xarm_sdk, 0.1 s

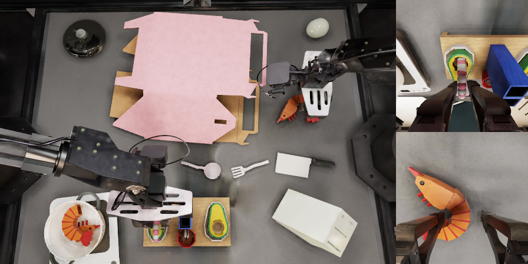R 146 -261 16, 2 1 -100, 100 -3 2, 48. L -146 85 84, -36 0 -93, 0 -100 0, 13. Camera -107 -8 698, 24 1 -97, -1 -100 -1
right.set_servo_cartesian([146.4, -260.9, 16.1, 179.1, -0.6, 88.2])
right.set_gripper_position(786)
left.set_servo_cartesian([-145.7, 84.7, 84.2, -179.9, 20.8, 0.0])
left.set_gripper_position(213)

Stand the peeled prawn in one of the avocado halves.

right.set_servo_cartesian([139.7, -265.2, 9.0, 180.7, 0.6, 87.2])
right.set_gripper_position(795)
left.set_servo_cartesian([-145.3, 89.4, 80.6, -179.5, 20.9, -0.5])
left.set_gripper_position(0)
